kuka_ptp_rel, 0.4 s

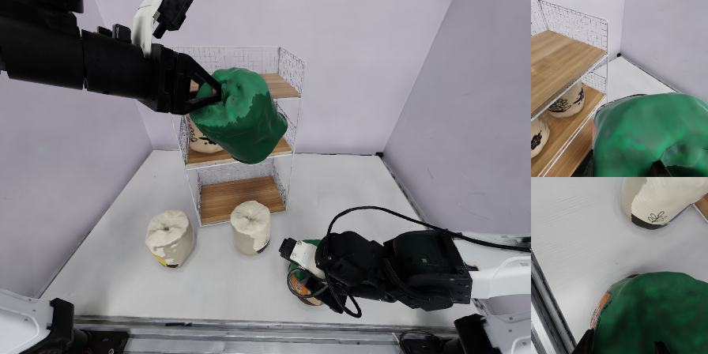R joints 77 77 50 -31 17 5, 124 -92 127, 40 41 -82, 87 -44 21, 38. L joints -57 83 116 -56 -5 -10, 229 90 481, 60 -70 -39, -73 -68 10, 37. Camera -87 6 590, 76 0 -66, 2 -100 2

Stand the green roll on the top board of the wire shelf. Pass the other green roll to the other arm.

R: PTP_REL {A1 0.01, A2 1.32, A3 -2.89, A4 4.25, A5 0.24, A6 0.23}
R: GRIP(35.2)
L: PTP_REL {A1 1.12, A2 1.36, A3 4.05, A4 3.28, A5 -6.06, A6 -5.26}
L: GRIP(34.7)
